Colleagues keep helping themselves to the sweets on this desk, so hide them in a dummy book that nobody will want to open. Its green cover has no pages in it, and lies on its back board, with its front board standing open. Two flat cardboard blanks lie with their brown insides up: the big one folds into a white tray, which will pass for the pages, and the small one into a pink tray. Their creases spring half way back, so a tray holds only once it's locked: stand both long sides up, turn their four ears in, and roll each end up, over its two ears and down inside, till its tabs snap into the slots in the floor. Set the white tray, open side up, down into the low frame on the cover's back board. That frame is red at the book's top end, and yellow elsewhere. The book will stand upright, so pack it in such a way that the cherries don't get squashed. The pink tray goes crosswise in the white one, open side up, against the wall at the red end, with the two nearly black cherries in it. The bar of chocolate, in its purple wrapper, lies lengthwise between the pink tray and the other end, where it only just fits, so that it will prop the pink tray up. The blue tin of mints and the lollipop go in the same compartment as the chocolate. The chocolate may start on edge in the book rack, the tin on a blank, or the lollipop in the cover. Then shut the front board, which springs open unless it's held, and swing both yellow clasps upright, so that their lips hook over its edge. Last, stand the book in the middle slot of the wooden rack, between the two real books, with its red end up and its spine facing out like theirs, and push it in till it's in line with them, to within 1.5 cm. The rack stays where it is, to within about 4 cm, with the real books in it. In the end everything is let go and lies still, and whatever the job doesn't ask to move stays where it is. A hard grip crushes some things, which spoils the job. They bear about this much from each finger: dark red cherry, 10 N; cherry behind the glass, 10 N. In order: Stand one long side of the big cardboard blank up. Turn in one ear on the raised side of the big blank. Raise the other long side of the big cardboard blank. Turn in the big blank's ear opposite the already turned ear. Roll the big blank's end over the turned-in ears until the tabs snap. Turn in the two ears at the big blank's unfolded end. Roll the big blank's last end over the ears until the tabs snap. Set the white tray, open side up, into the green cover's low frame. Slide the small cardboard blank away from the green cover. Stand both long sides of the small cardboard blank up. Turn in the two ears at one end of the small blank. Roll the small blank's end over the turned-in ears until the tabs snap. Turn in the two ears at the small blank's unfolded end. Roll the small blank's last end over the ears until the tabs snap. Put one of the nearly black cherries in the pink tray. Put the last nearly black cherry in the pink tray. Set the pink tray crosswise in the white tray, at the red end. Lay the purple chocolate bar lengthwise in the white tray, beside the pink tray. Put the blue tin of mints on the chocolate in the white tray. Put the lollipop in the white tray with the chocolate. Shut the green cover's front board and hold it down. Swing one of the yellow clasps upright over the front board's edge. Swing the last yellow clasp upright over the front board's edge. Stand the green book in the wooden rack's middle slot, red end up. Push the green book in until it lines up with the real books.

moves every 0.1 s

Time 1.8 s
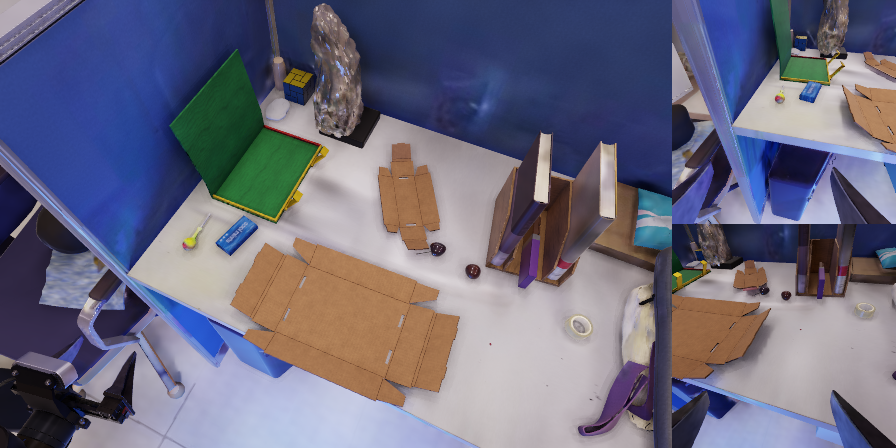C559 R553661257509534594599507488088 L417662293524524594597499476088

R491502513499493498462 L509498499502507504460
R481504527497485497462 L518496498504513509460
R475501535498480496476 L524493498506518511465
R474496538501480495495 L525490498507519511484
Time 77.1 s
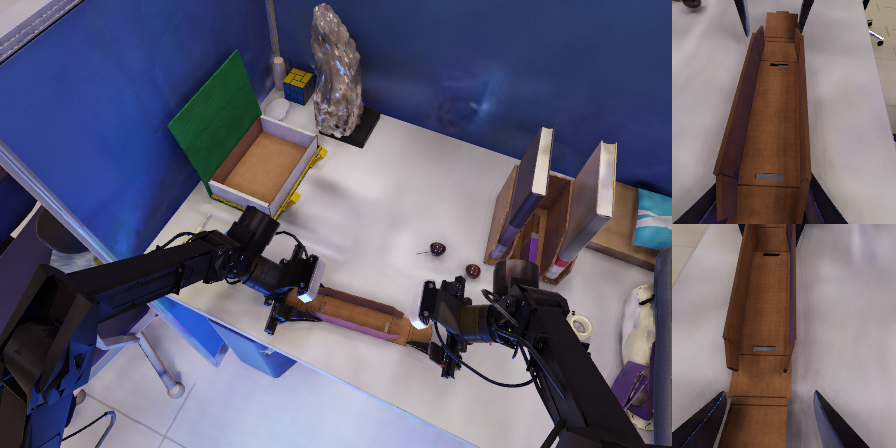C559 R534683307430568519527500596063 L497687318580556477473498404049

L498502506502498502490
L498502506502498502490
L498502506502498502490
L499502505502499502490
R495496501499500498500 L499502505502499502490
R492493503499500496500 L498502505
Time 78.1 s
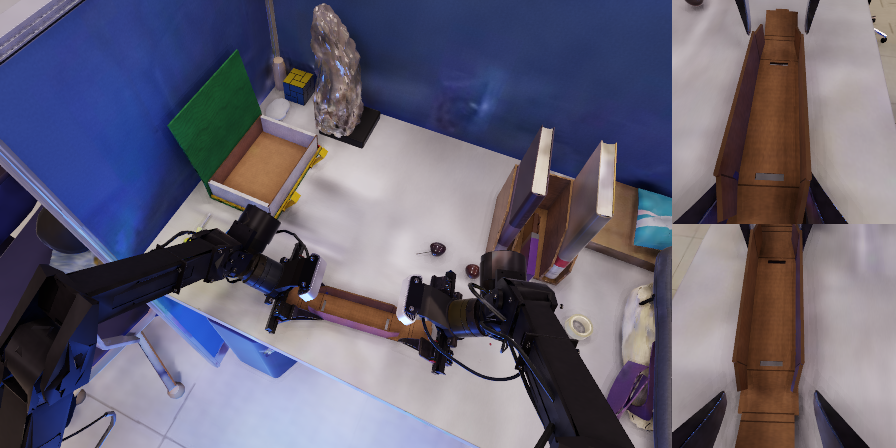C559 R530681308434573517526500597063 L497687318579557478474499404049

R494497504499501496500
R494496504499501496500
R496497503499501496500
R498497502
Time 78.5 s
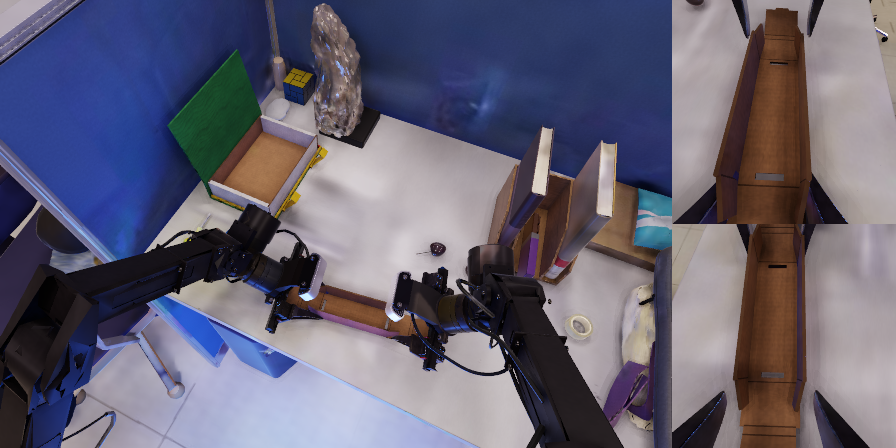C559 R528681309437576516526500597063 L497687319579558478474500404049

R500498502
R501498502
R501498502
R501498502
R501498502
R501499502
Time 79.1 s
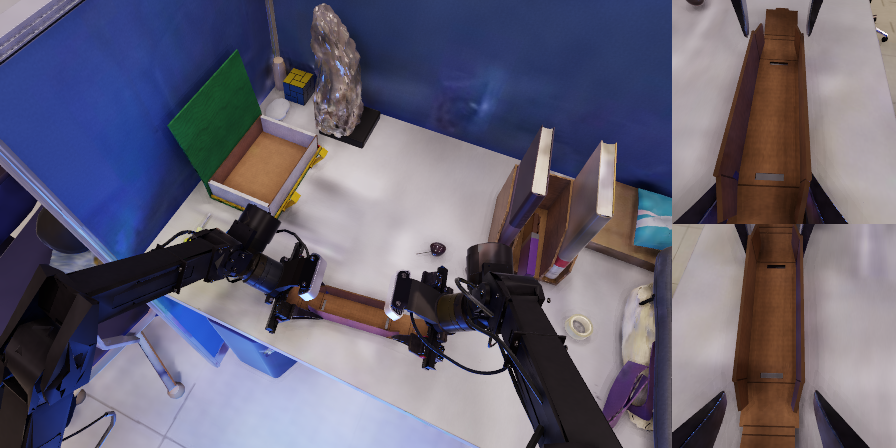C559 R528680309438577517526500596063 L497687319579558478474500404049

hold
hold
hold
R502500499500501500464
R503500498500501500464
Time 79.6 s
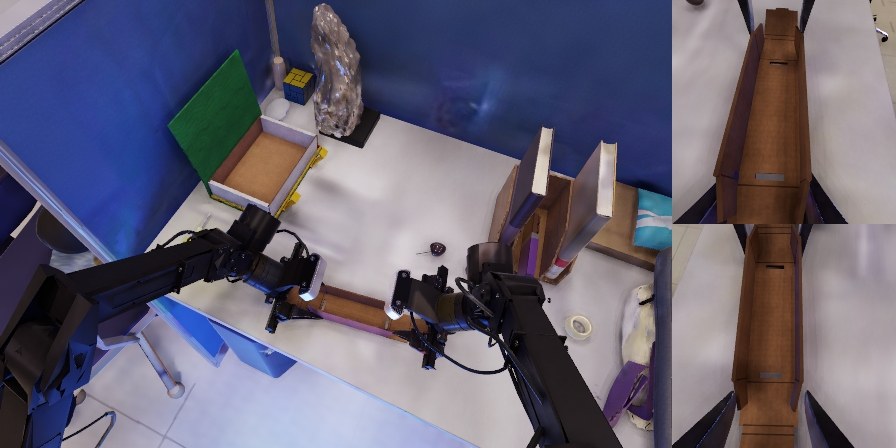C559 R528680309438577517527500596050 L497687319579558478474500404049

R504500498500501500477
R504501499501501500494
R495501501
R487501503
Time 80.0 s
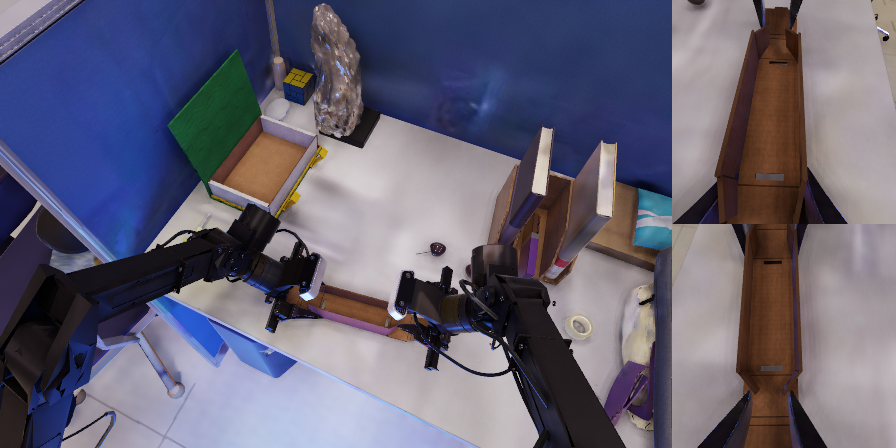C559 R529680309439577518529500596028 L497687319579558479474500403049

R497494499496506504500
R510486495493513508500
R522483491491517510500
R529486489490518509500
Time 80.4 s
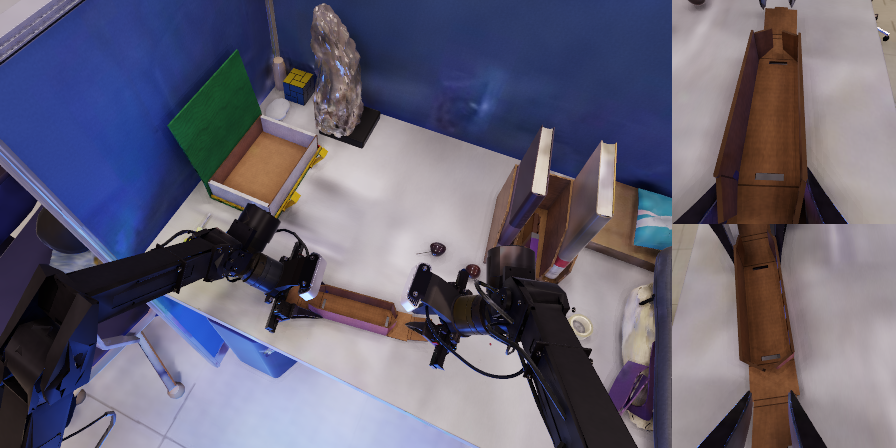C559 R534675308438575522543509590027 L497687319579558479474500403049

R530496487491515509500
R531503487492513509500
R527506489494510507500
R517516493493511507500
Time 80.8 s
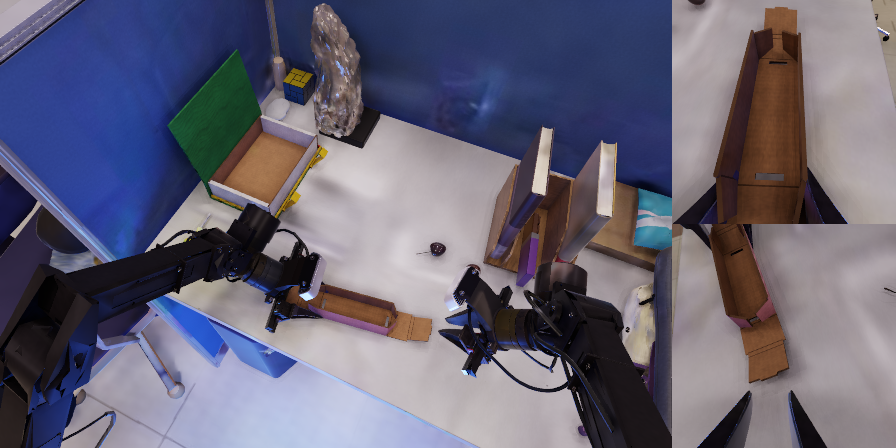C559 R546675305437573527556519580027 L497687319579558479474500403049

R508527496491514509500
R495525501491516510500
R487515505491518510500
R482504509492518510500
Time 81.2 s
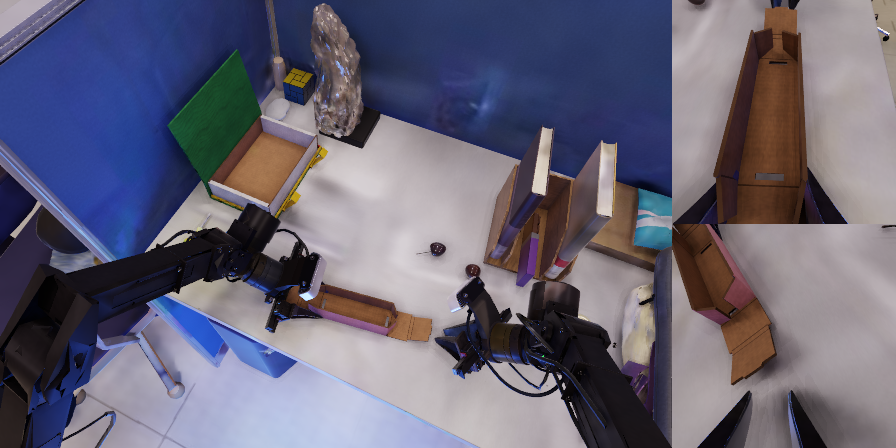C559 R546684304436571530568534565027 L497687319579558479474500403049

R480498509492518510500
R484496508492518510500
R487496506492519510500
R490496505492519510500
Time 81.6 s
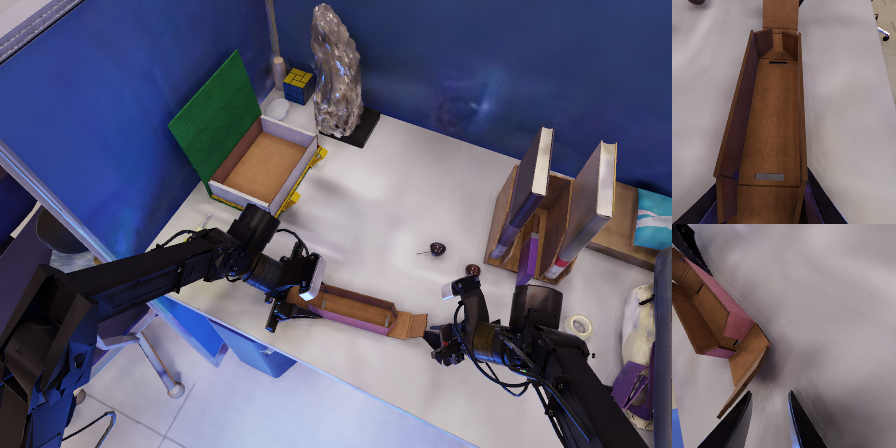C559 R540683306437568538577549540027 L497687319579558479474500403049

R491497505492518509500
R491497505491518509500
R491497505491518508500
R491496506491519508500
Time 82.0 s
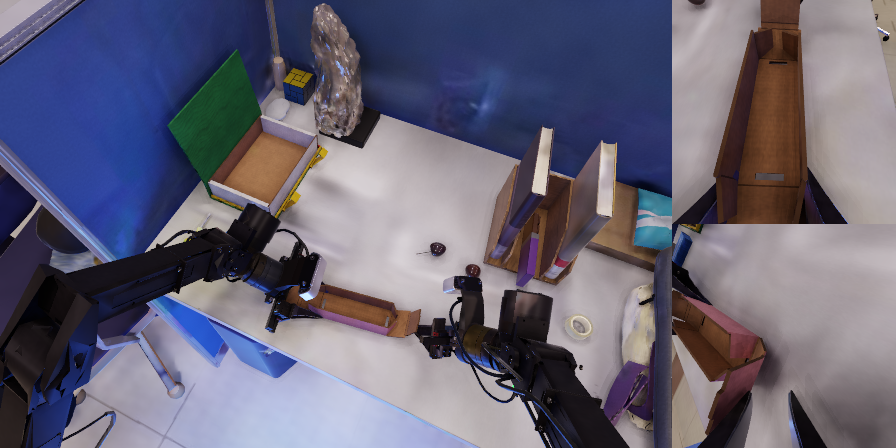C559 R537682307439567543578560518027 L497687319579558479474500403049

R491496506492519509500
R490496506492518509500
R489495506492518509500
R487493506493516508500
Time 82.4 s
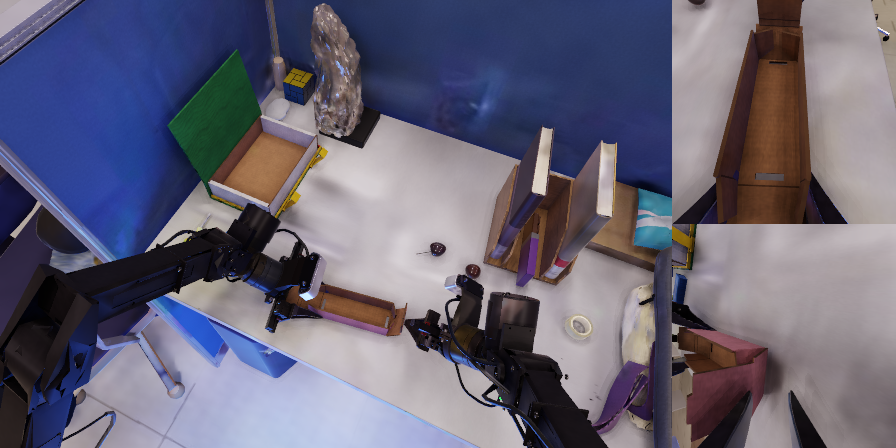C559 R533680308444567549572568489027 L497687319579558479474500403049

R486491506494514507500
R487492507497508504500
R488493506500503502500
R489496506501501500500
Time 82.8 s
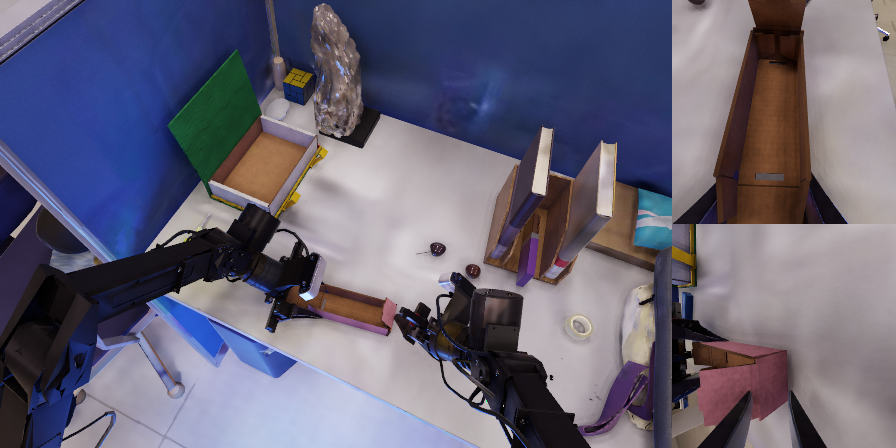C559 R528678309446567551568570479027 L497687319579558479474500403049

R488496507501500499500
R489499507500500494500
R489502505498500489500
R493505502495500484500
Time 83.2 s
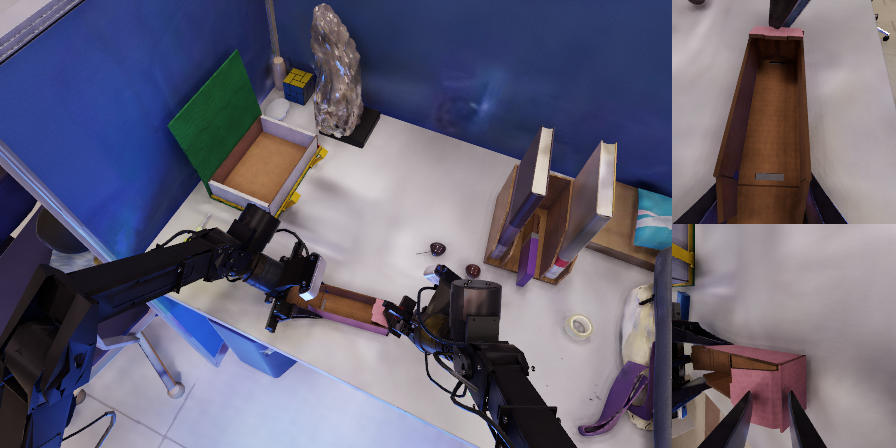C559 R524677311453572550574564478027 L497687319579558479474500403049

R497506501494500481500
R498507500493500479500
R497508500493499479500
R497510500493499479500
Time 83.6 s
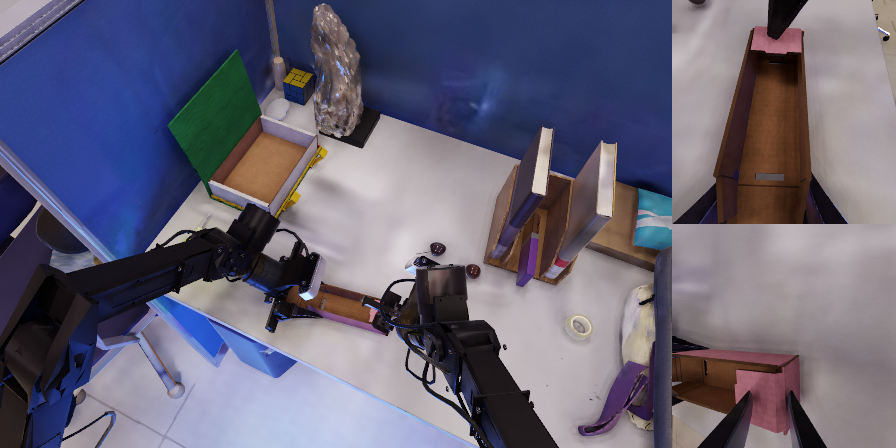C559 R523678312474586544587541473027 L497687319579558479474500403049

R497511500493499479500
R497512499493499479500
R497513498492499480500
R498510498495499488500
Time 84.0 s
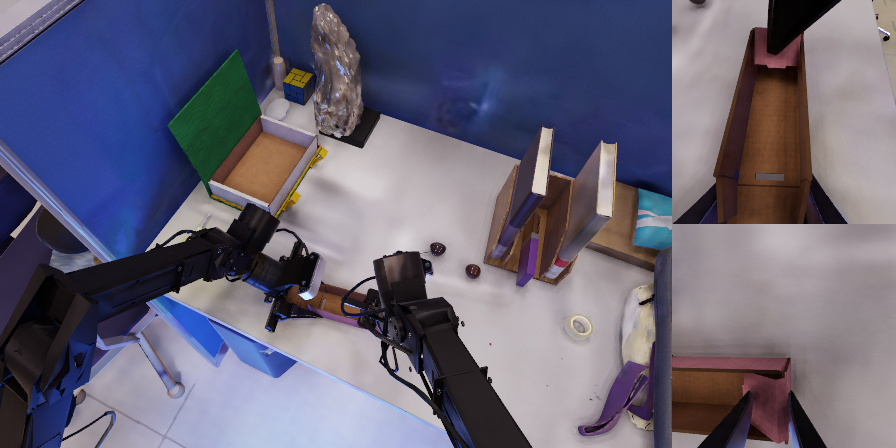C559 R523680312497593538595515471027 L497687319579558479474500403049

R498507497497499495500
R498505499
R498505499
R498505499
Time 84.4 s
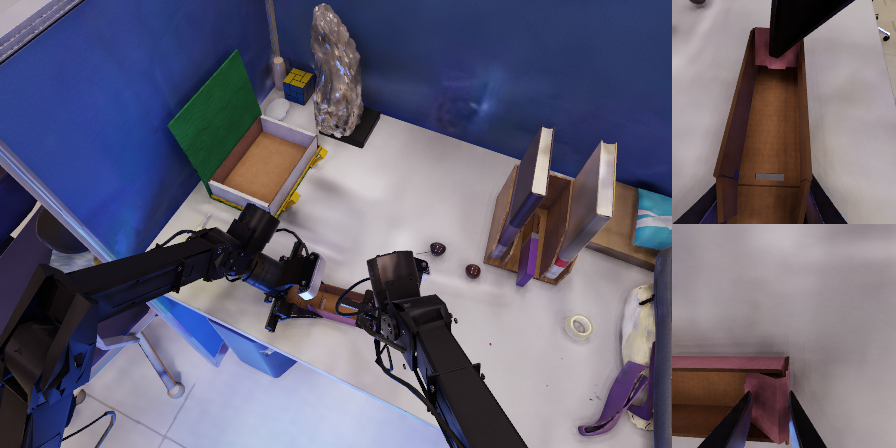C559 R523681312499593537595513471027 L497687319579558479474500403049

R498505499
R498503499
R499502500
hold
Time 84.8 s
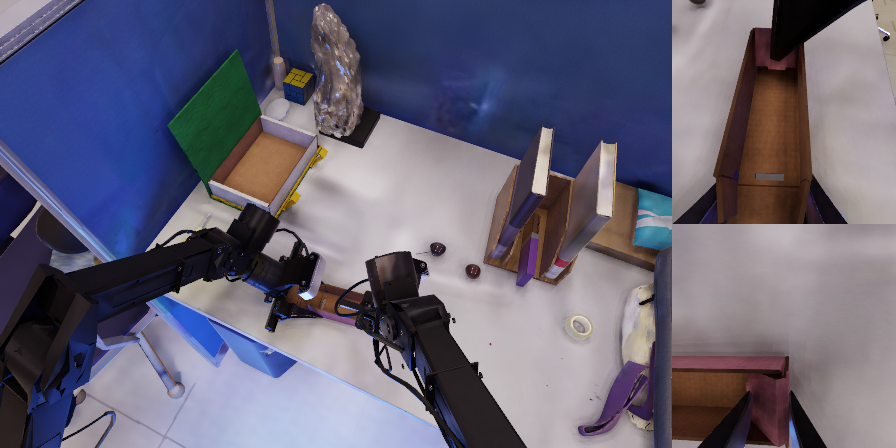C559 R523681312499593536595512471027 L497687319579558479474500403049

hold
hold
hold
R501500500500500498473
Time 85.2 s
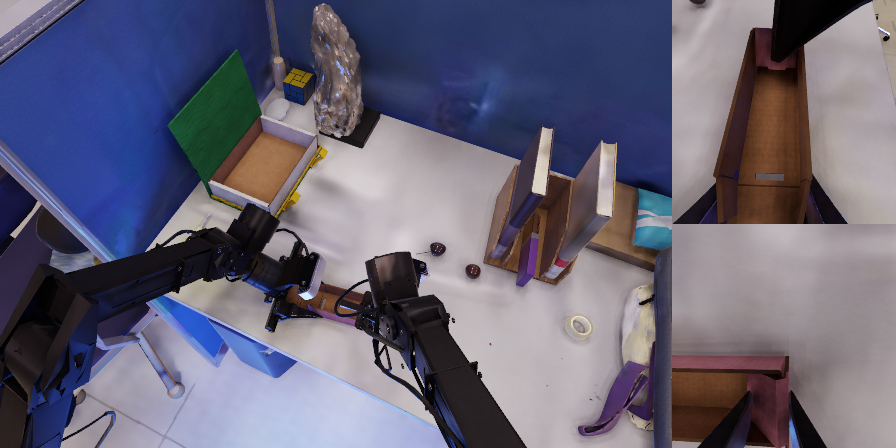C559 R523682312501593536595510471021 L497687319579558479474500403049

R503499500499500496473
R502499501498499496486
R501498502498499496492 L500501498
R501498502499500498492 L500501498
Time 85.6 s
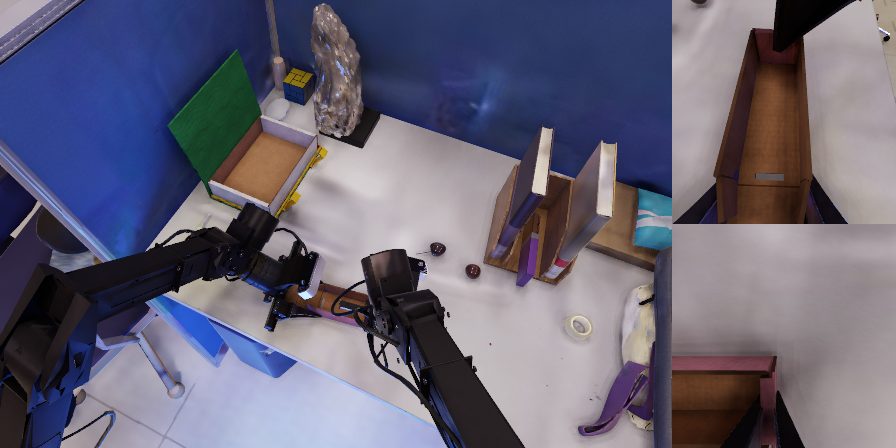C559 R525682311506594533596504472008 L496687319579558479474500403049

R500498502501501499493 L501501498
R500498502 L500501498
R501498502 L500501498
R501498502 L500501498
R501498502 L501501498
R500498502 L500501498
R501498502 L500501498
R500498501 L501501498
R500498501 L501501498
R500498501 L500501498
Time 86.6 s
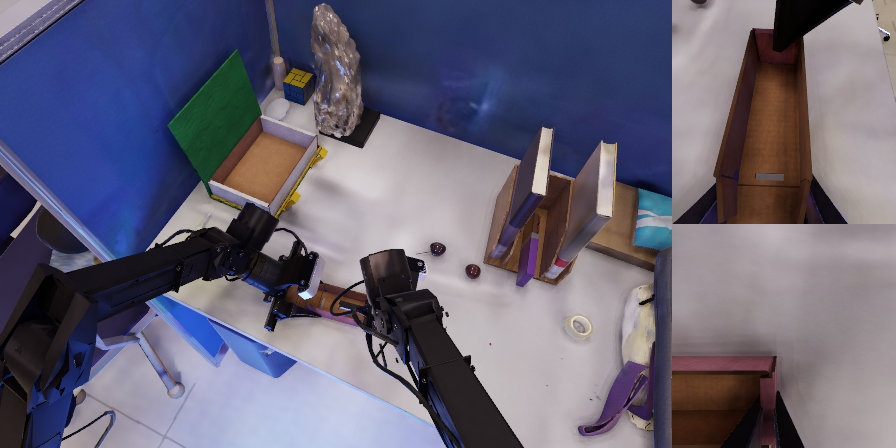C559 R524682311507594533596503472008 L496687320579558479474500403049

R500498501 L500501498
L501501498
L501501498
L500501498
L500501498
L501501498
L501501498
R500499501500500500540 L500501498
R500499501500500500540 L500501498
R501501499499499499540 L501501498
R504504495497499498531 L501501498
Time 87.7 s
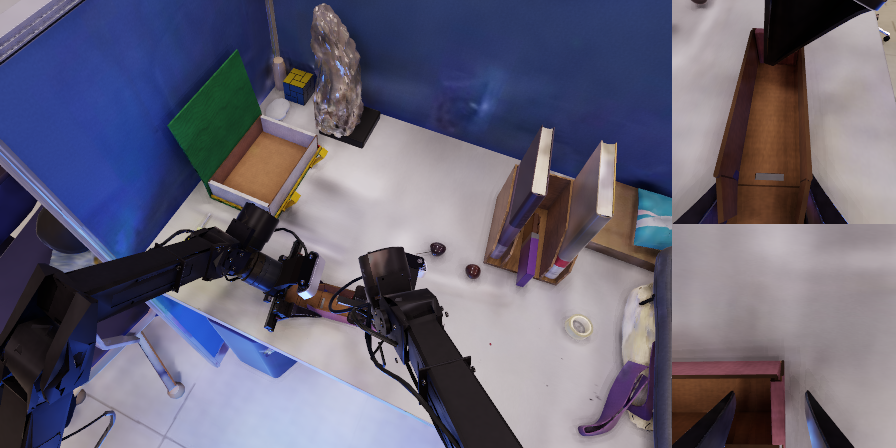C559 R523681313505593536595506471056 L496687320579558479474500403049

R504504495497499498517 L500501498
R503504496497499498507 L500501498
R502503498 L501501498
R502502499 L501501498
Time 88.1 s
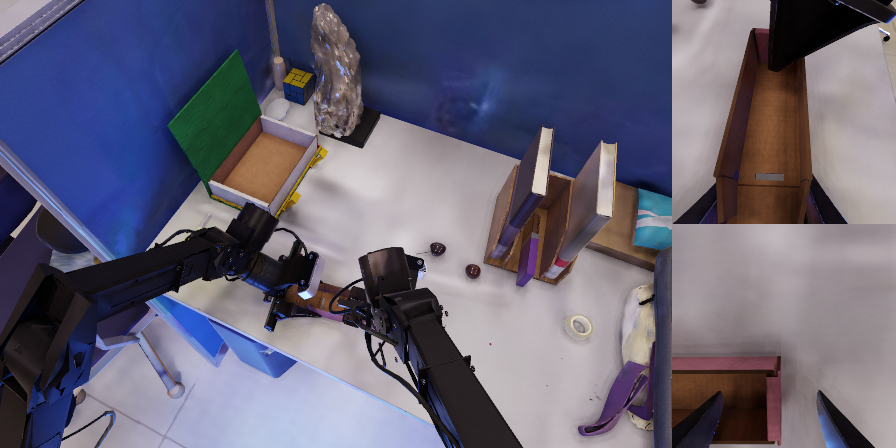C559 R524681312506594534596504472068 L496687320579558479474500403049

R502502499 L501501498
R504490498502495501500 L501501498
R506479496504489502500 L501501498
R506474497507485503500 L501501498
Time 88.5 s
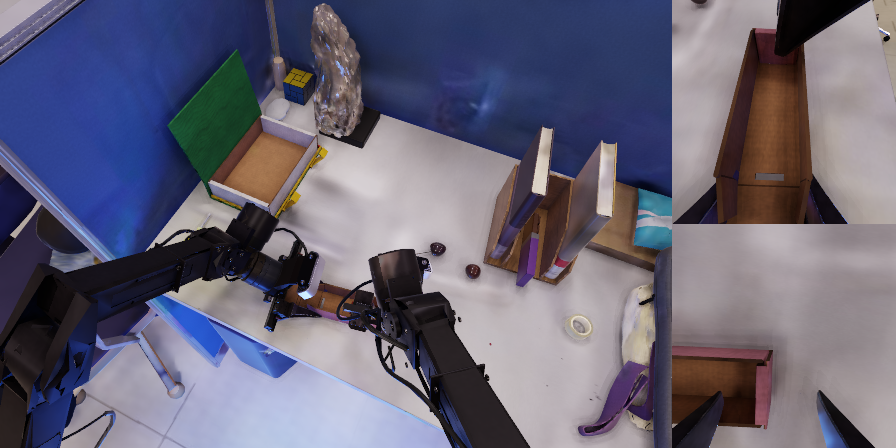C559 R526677310503593536598505479068 L496687320579558479474500403049

R502477499509482504500 L500501498
R499489499509479504500 L501501498
R498494501509478504500 L501501498
R497496503510478504500 L500501498
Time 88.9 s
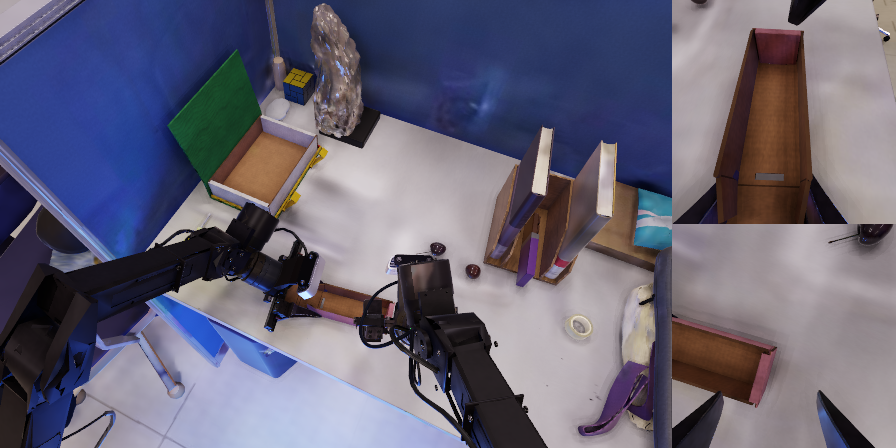C559 R527674309491590542599510500068 L496687320579558479474500403049

R497495503510478504500 L500501498
R496495503511477505500 L501501498
R495495503511477505500 L501501498
R496496503511477505500 L501501498
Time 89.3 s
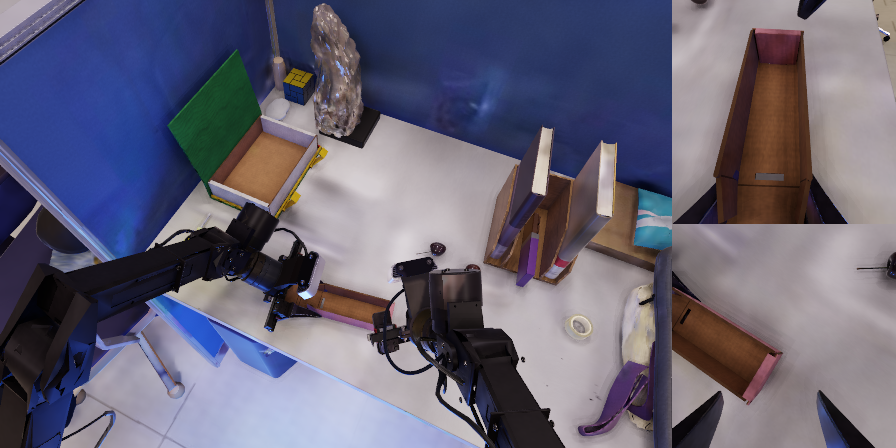C559 R528674309473584547594514530068 L496687320579558479474500403049

R496496502511477505500 L501501498
R495496501511477505500 L500501498
R495497501510477504500 L500501498
R494499500510477504500 L501501498
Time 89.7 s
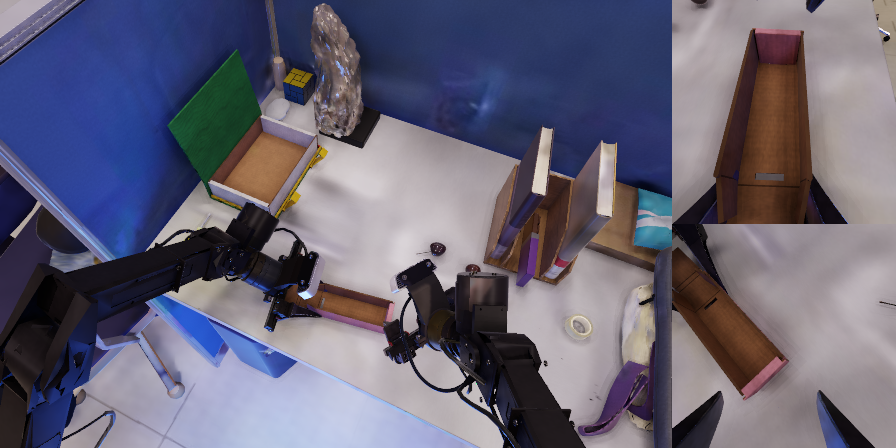C559 R528674309456577547582513555068 L496687320579558479474500403049

R494499500510477505500 L501501498
R495497500510477506500 L500501498
R495498500510477505500 L501501498
R494499498510476505500 L501501498
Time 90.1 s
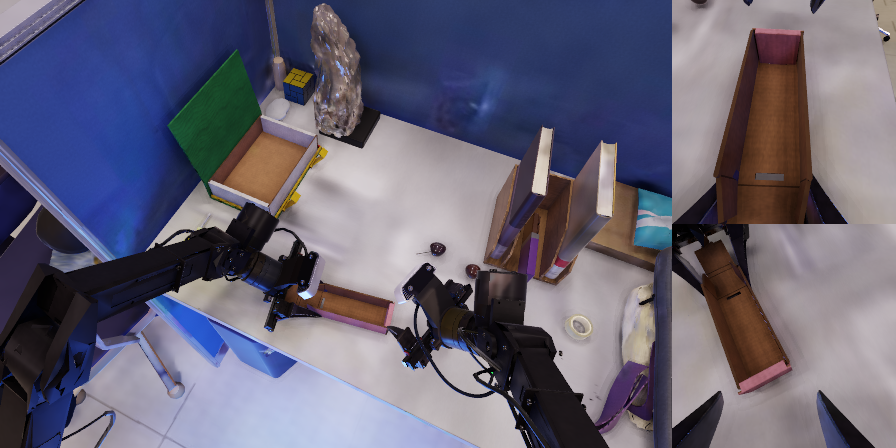C559 R529675310441570541564510576068 L496687320579558479474500403049

R494500497509476506500 L501501498
R493505497509477506500 L500501498
R492510498509477506500 L500501498
R490511498508481505500 L501501498
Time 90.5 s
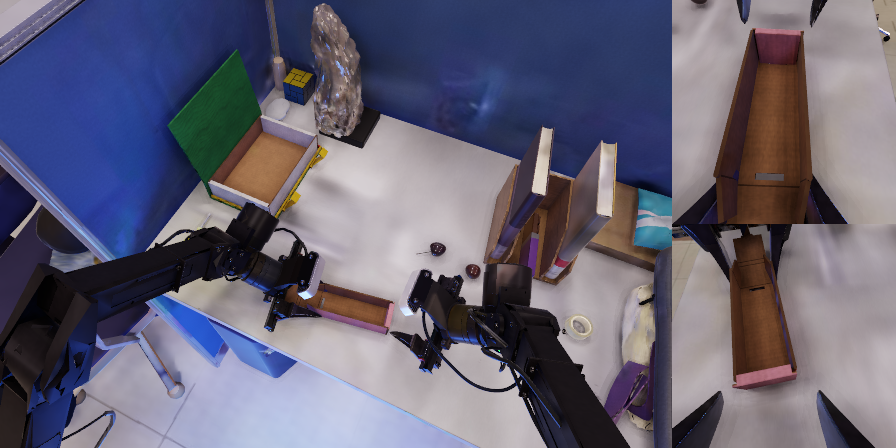C559 R528679310429563530542504591068 L496687320579558479474500403049

R490509498506485505500 L501501498
R491505499505489505500 L500501498
R492503499503491505500 L501501497
R491501499502494504500 L501501498
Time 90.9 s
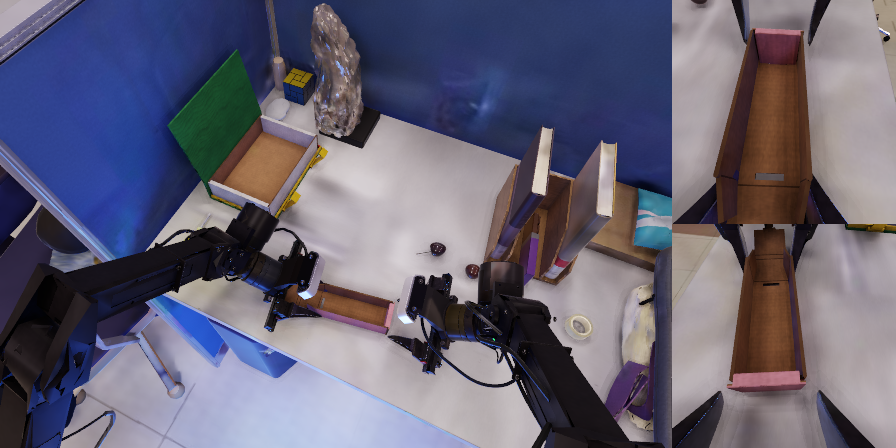C559 R527682310424560524530500595068 L496687320579558479474500403049

R490501499501497504500 L501501498
R489500500500499504500 L500501498
R489501501500499504500 L500501498
R492500500500499504500 L501501498
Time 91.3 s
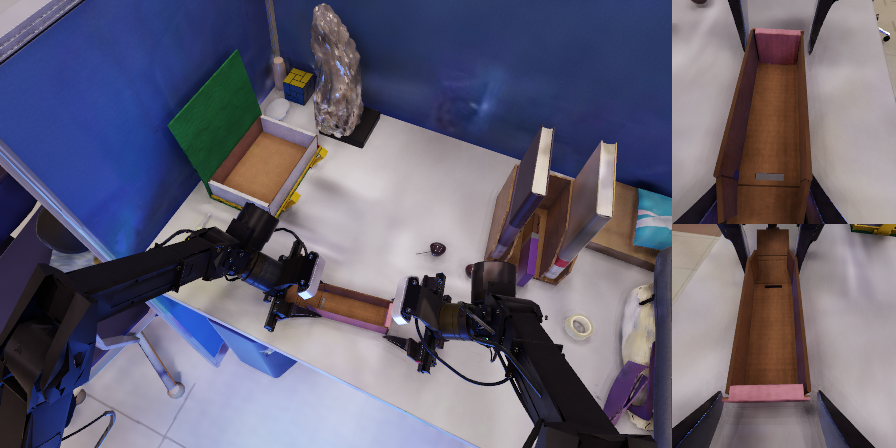C559 R525684311423560524528498596068 L496687320579558479474500403049

R494499499499499504500 L501501498
R495497499499500504500 L500501498
R495496498499500504500 L501500498
R495496498500500503500 L501501498
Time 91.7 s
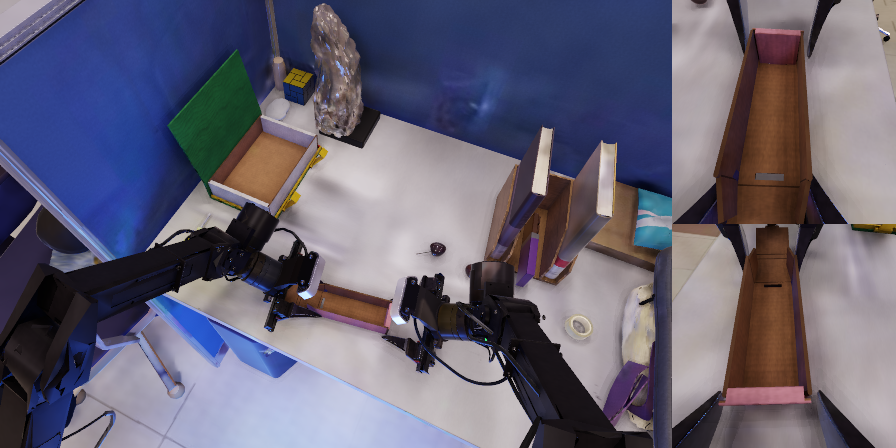C559 R524684311423560524529499596068 L496687320579558479474500403049

R495496498500499503500 L500501498
R497495500 L500501498
R498496500 L501501498
R499498499 L501501498
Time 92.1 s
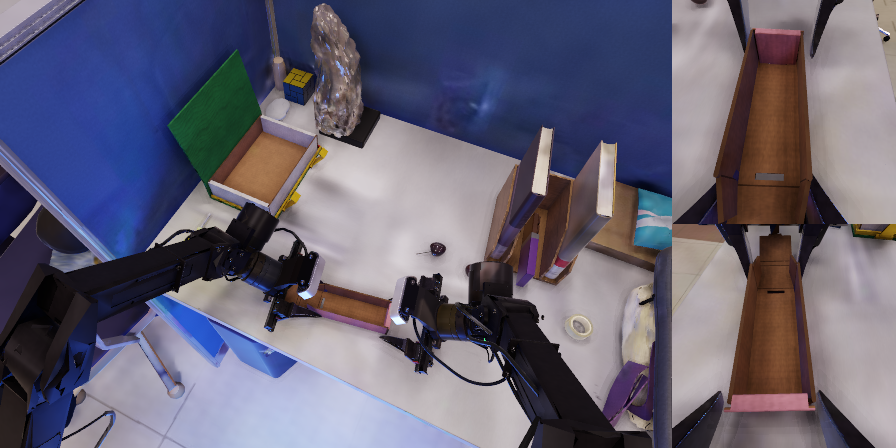C559 R523683310422558523528500596068 L496687320579558479474500403049

L500501498
L500501498
R500500500500500500472 L501501498500500500515
R500500500500500500472 L501501498500500500515
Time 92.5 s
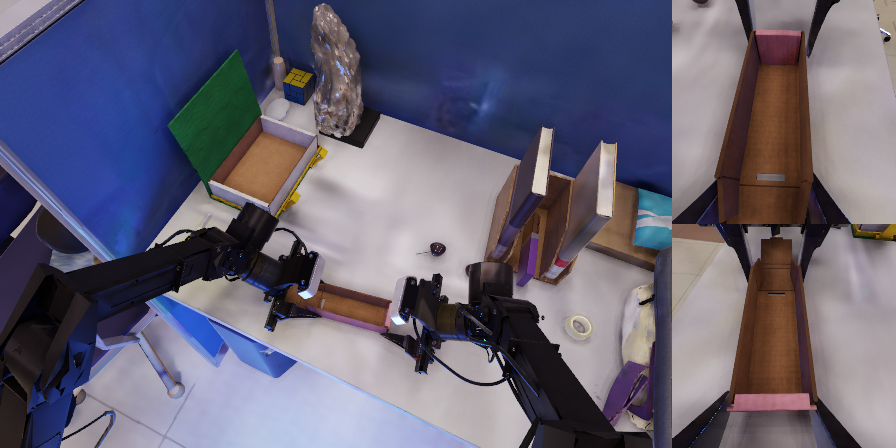C559 R523683310422558523528500596053 L496687320579558480475500403056

R500500500500500500484 L500501497500500500511
R500500500500500500492 L500501495
R500500500500500500492 L500501495
R500500500500500500492 L500501496
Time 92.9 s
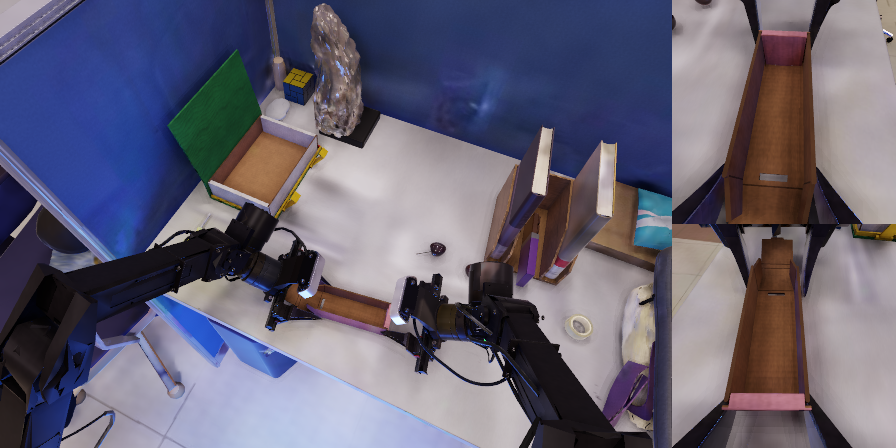C559 R523683310422558523528500596049 L496687320579557480476501403062

L500501496
L500501496
L500501496
L497495497501502506500
L495490498502502510500
L495489498502501508500
L495486498501501506500
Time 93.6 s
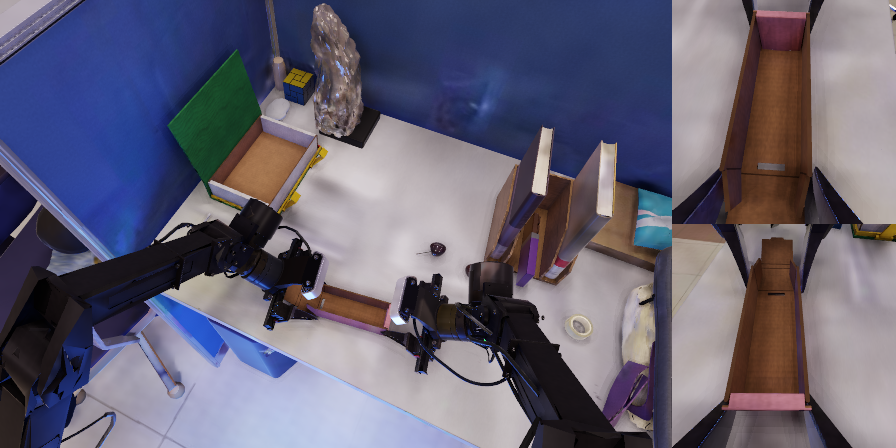C559 R523683310422558523528500596049 L495687320572567481475500403063

L496484500501501505500
L497483499501502504500
L501482499
L502481499501502499500
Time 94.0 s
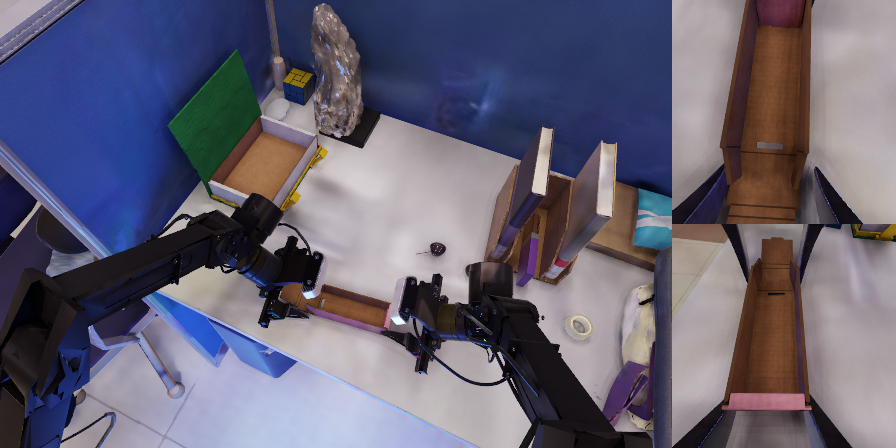C559 R523683310422558523528500596049 L490687321562576482475497403063

L502480500502502499500
L502480500502503499500
L504479499502503497500
L507480498501503494500
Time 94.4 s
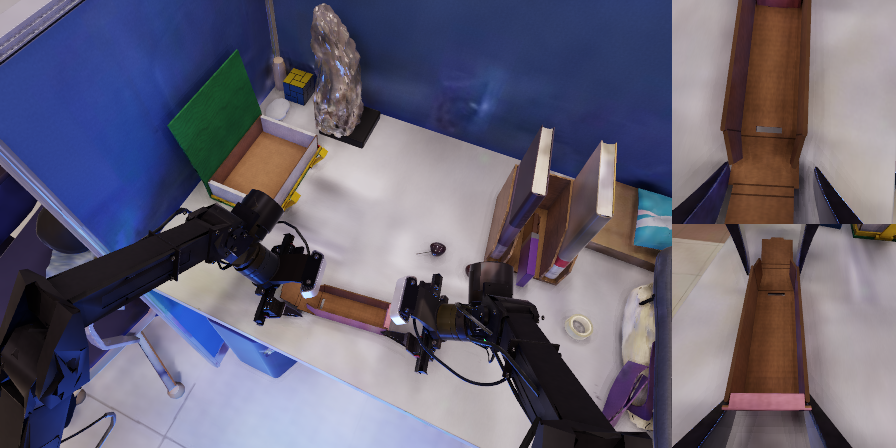C559 R523683310422558523528500596049 L488686321556581483475497403063

L509481498500502493500
L511481499500502492500
L511480499500502492500
L511481499500502492500
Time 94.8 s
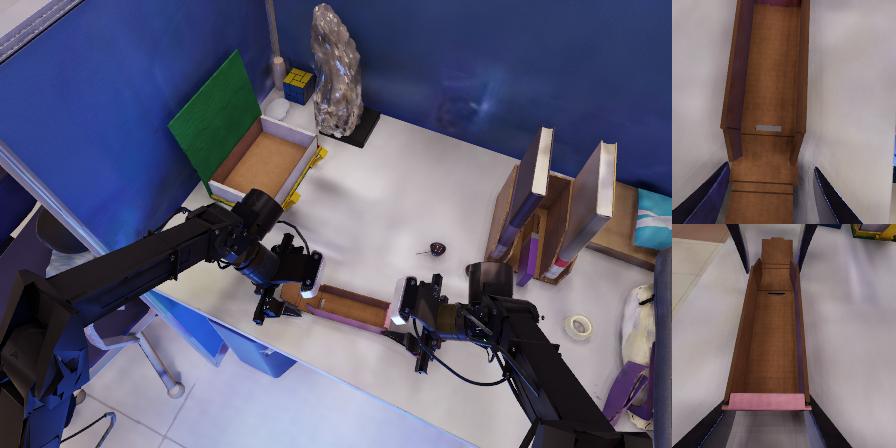C559 R523683310422558523528500596049 L488685321556581483475497403063

L511482498500502492500
L510484498500502492500
L508489499500501494500
L504494499500501497500
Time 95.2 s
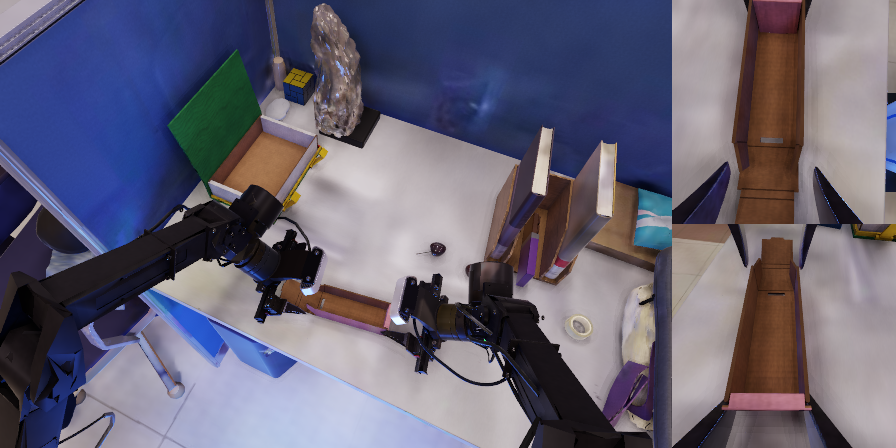C559 R523683310422558523528500596049 L490682321560578483473499404063

L502497499
L501498499
hold
hold
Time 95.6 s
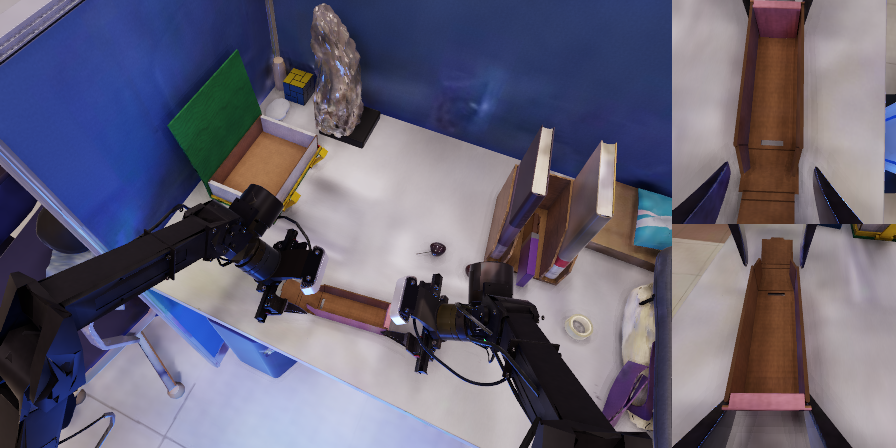C559 R523683310422558523528500596049 L490681321561577483473500404063

hold
hold
L500500501500500500463
L500500501500500500463
L499501502500501500476
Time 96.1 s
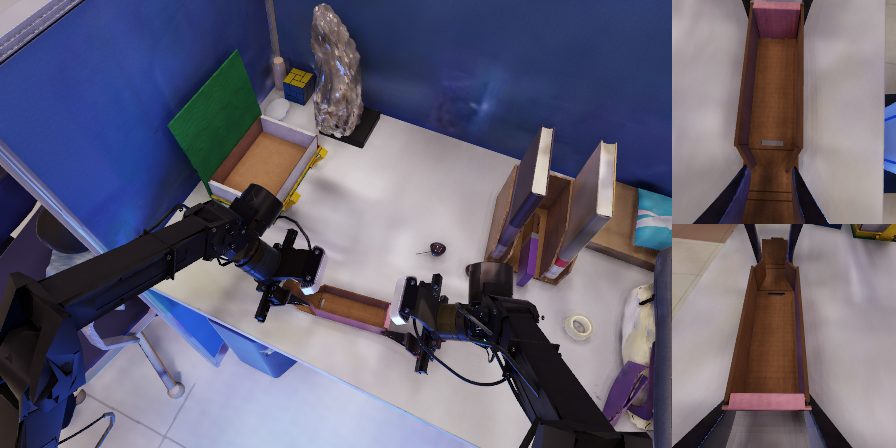C559 R523683310422558523528500596049 L490681321561577482472500404030

L499501503500501500494
L506502500
L513504497
L501497500494493500500
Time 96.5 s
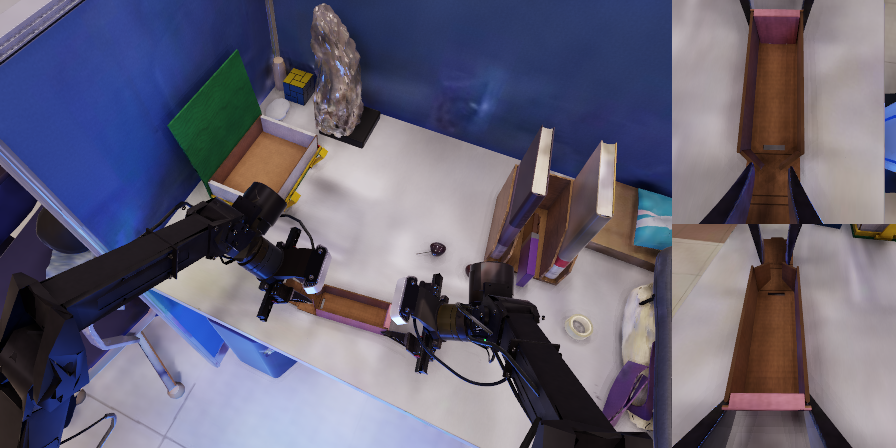C559 R523683310422558523528500596049 L492680321561577482472500404027

L487489505490486500500
L474486510487482499500
L467487514487480499500
L464498513487483499500
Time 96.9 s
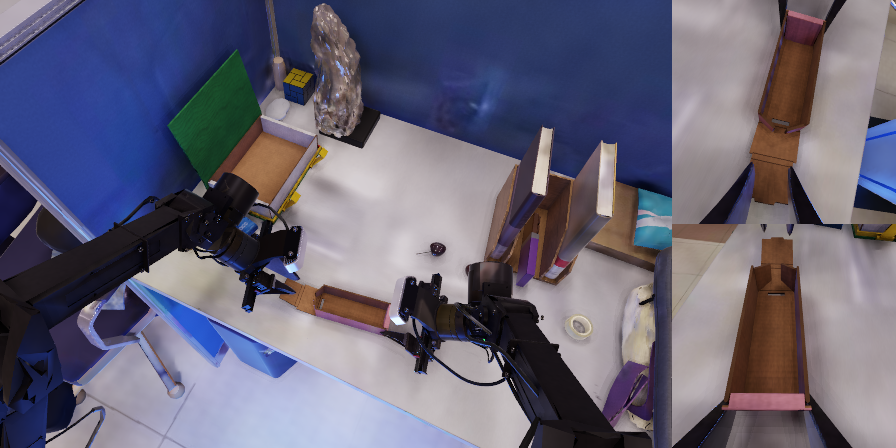C559 R523683310422558523528500596049 L482676324566574485493486401027

L464506513489485500500
L470507511491488500500
L483518508491486499500
L494528504489484498500
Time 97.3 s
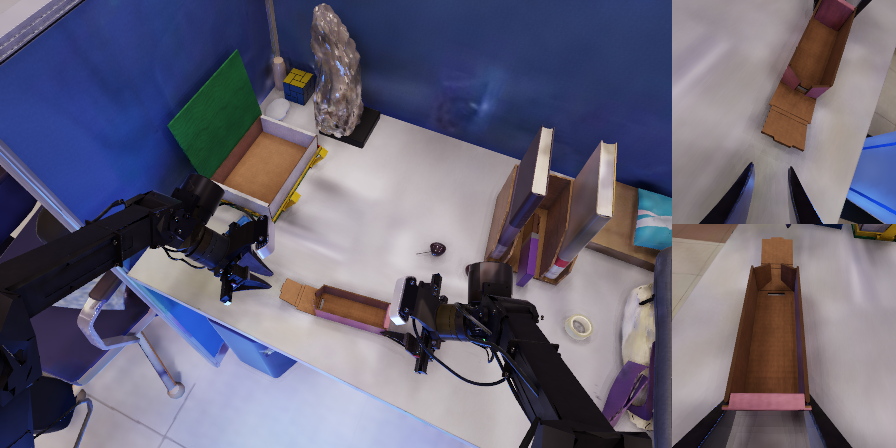C559 R523683310422558523528500596049 L472679327568572487508476403027

L508523500487482499500
L516511499487481499500
L520503496487480499500
L518500497487480499500
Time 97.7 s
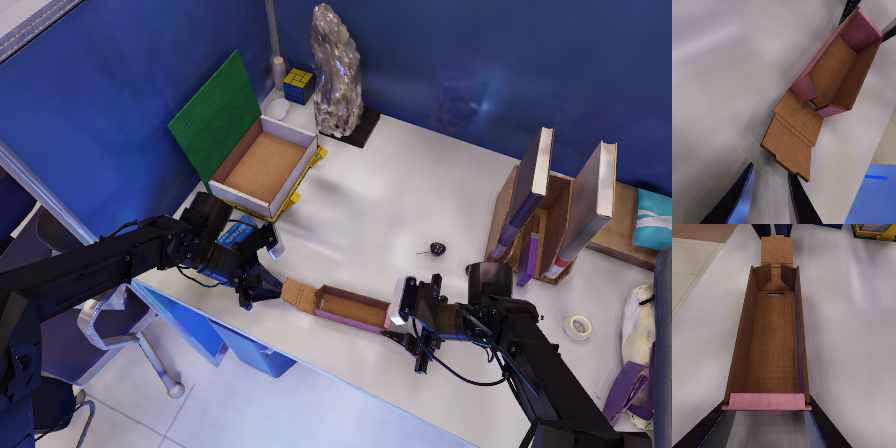C559 R523683310422558523528500596049 L477684324572569492530458414027

L514498501488479499500
L510499502487479500500
L509499502487479500500
L508499502488479500500
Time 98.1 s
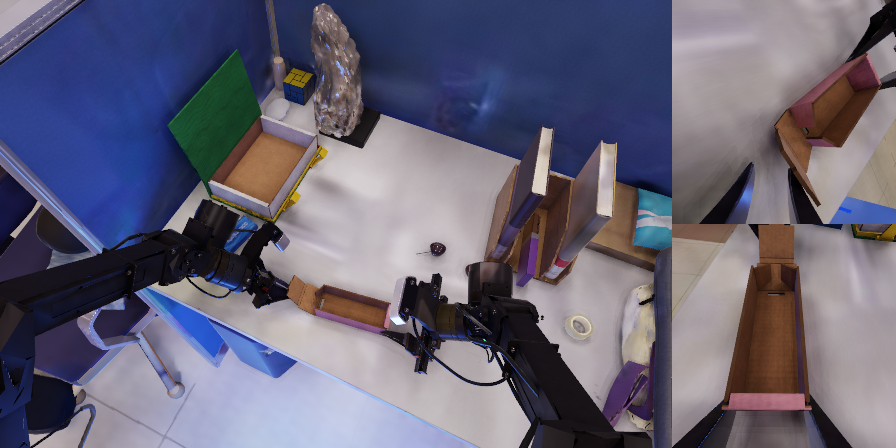C559 R523683310422558523528500596049 L482683323574567498548444432027

L509499502488479500500
L509498502488479500500
L510497502488479500500
L510496502487479499500
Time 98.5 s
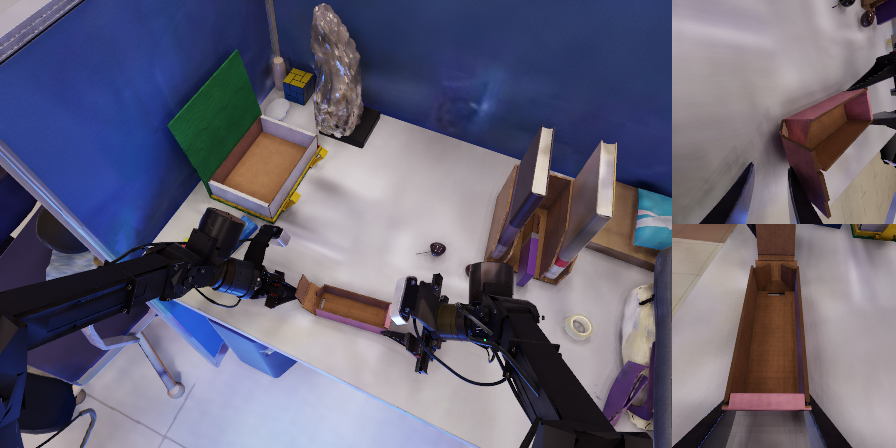C559 R523683310422558523528500596049 L485682322574567506562435456027

L511495501487479499500
L513494501488479499500
L515492500492485499500
L514492500496491499500
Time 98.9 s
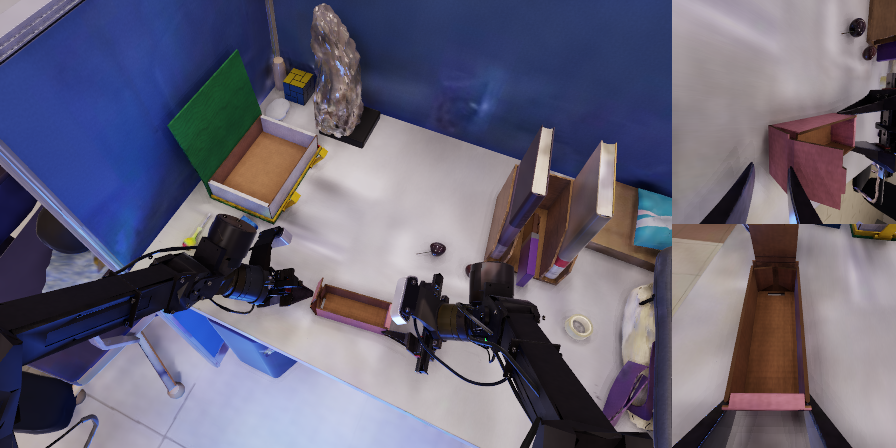C559 R523683310422558523528500596049 L490680321573567511568430478026

L512494501499495500500
L512494501501497500500
L512498501502498503500
L512501500503498506500
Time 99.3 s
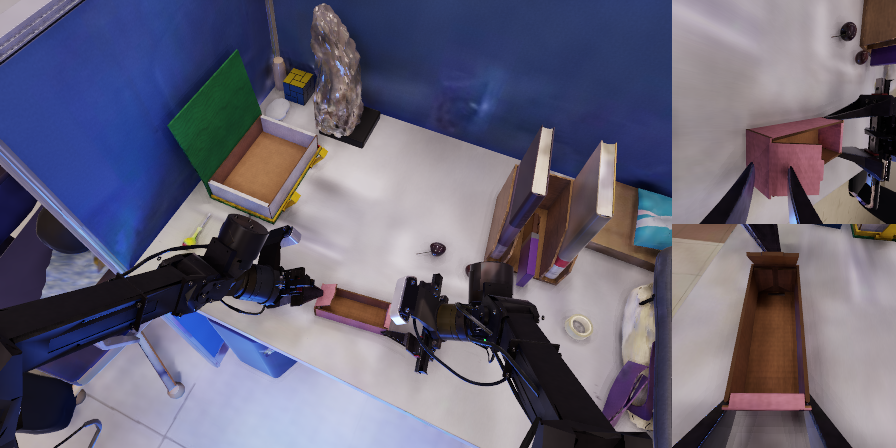C559 R523683310422558523528500596049 L494677320572568513569431479026

L509505500505498513500
L504510501506498520500
L501511501507498523500
L501511500508499524500
